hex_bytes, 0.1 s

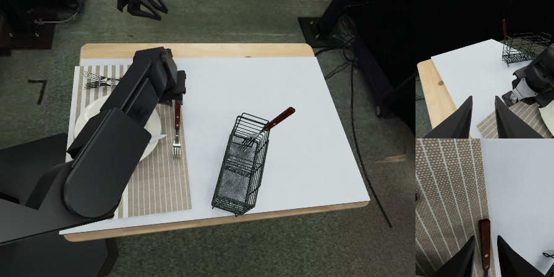R -12 618 401, 31 95 3, 95 -32 2, 27. L -61 461 560, 84 25 -48, -50 1 -87, 28. Camera 650, 11 90 42, 99 -13 0

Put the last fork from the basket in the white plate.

8078057F5800800800B95800800800800800800B79
